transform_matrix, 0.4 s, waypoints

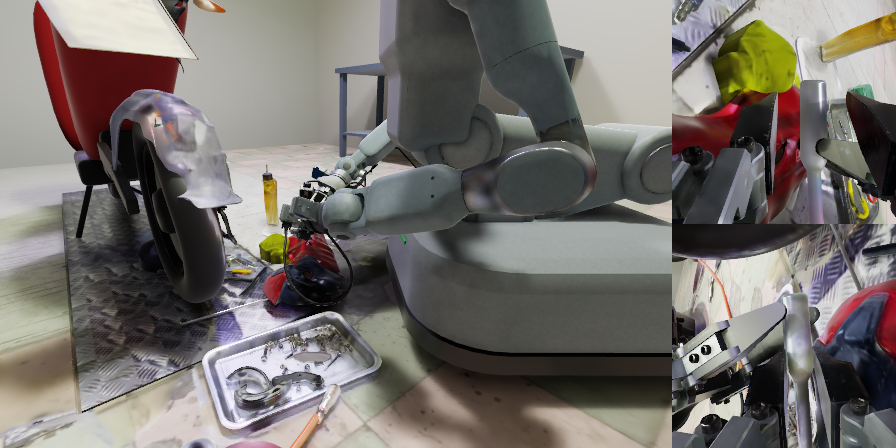R 284 -137 177, 48 79 -38, 16 -50 -85, 15. L 307 -126 182, 46 -81 -36, -21 -50 84, 35. Camera 196 767 497, -1 -94 -33, -100 1 0
right matrix: 0.865 0.157 0.476 0.284 -0.346 -0.500 0.794 -0.137 0.363 -0.852 -0.378 0.177; gripper: 0.015
left matrix: 0.862 -0.213 0.461 0.307 0.309 -0.499 -0.810 -0.126 0.402 0.840 -0.364 0.182; gripper: 0.035

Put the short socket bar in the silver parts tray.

right matrix: 0.866 0.157 0.476 0.285 -0.346 -0.500 0.794 -0.137 0.362 -0.852 -0.378 0.177; gripper: 0.000
left matrix: 0.861 -0.215 0.461 0.308 0.311 -0.496 -0.811 -0.128 0.403 0.841 -0.360 0.181; gripper: 0.000
